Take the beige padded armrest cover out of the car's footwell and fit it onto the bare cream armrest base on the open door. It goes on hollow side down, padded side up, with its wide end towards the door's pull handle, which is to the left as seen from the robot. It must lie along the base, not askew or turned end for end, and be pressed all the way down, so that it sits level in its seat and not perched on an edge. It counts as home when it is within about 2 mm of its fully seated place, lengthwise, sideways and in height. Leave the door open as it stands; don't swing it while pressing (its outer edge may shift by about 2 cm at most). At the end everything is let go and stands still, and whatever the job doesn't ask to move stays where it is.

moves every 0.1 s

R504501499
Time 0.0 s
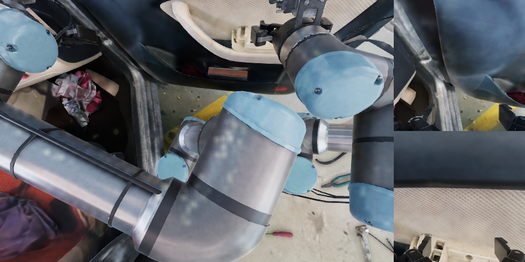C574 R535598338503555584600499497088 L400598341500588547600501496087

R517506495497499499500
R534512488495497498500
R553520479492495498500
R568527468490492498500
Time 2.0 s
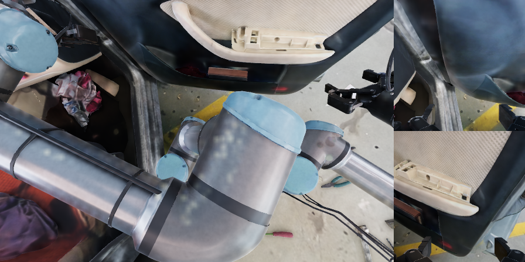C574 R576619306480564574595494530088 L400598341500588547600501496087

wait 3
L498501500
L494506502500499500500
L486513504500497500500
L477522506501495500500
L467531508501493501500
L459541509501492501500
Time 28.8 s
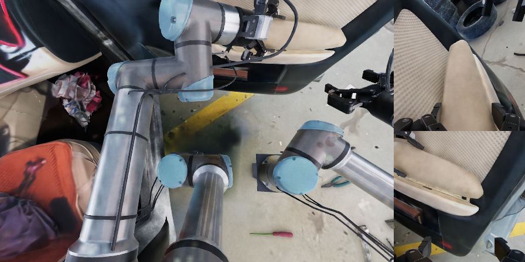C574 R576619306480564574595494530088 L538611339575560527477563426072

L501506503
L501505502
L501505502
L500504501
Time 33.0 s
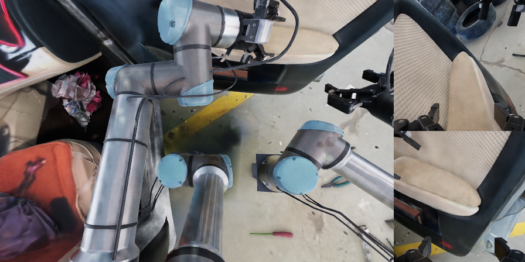C574 R576619306480564574595494530088 L538610336575560527477563426077

L501486490500500500460
L503491494500500500460
L505494498500500500460
L507497500
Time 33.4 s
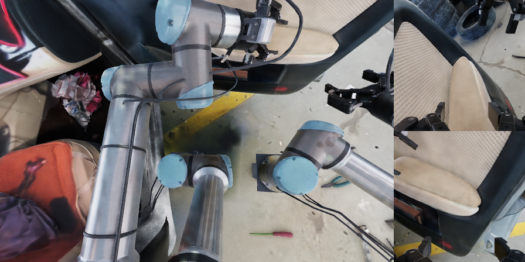C574 R576619306480564574595494530088 L538607334575560527477563425056

L507498501500500500460
L506499502500500500472
L505500502500500500463
L504500502500500500463
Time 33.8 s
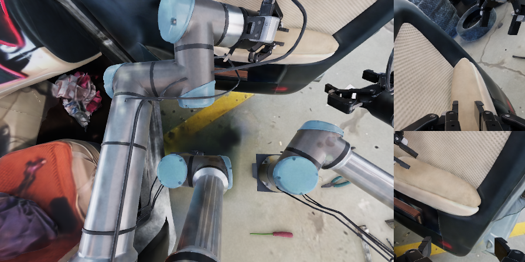C574 R576619306480564574595494530088 L539607334575560527477563425023

L504501503500500500475
L504501503501500500480
L504501503501500500494
L504501503
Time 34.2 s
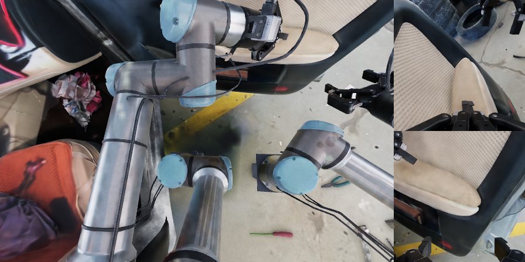C574 R576619306480564574595494530088 L540607335575560527477563426001

L504501502
L504502502
L504502502
L503502502
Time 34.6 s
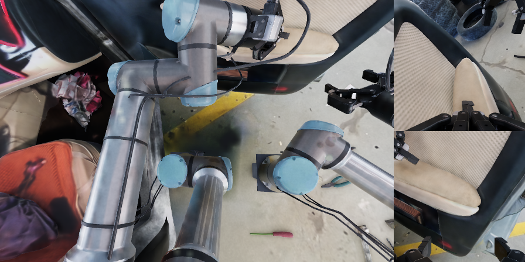C574 R576619306480564574595494530088 L541607335575560527477563426001

L503502502
L503502502
L503502502
L503501501
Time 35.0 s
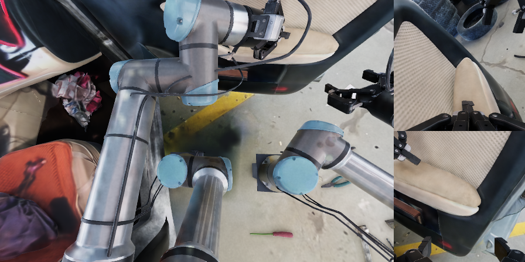C574 R576619306480564574595494530088 L542608336575560527477563426001

L502501501
hold
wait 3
L500503501
L500505501
